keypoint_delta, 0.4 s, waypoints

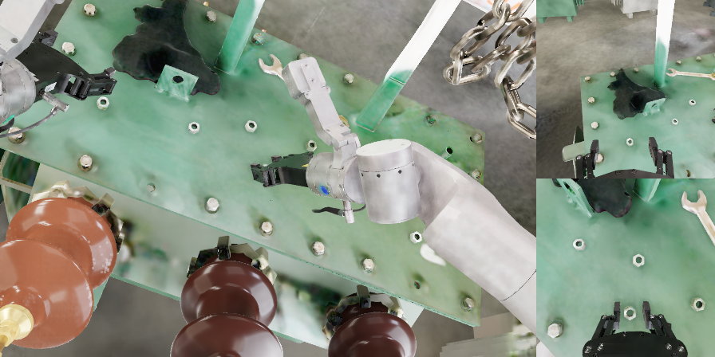R 246 681 354, -24 86 44, 88 0 48, 31. L -38 549 385, 36 58 73, 90 0 -44, 70. Camera 698, 31 86 42, 94 -34 0

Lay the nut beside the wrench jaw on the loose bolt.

R498502499525502511479501486
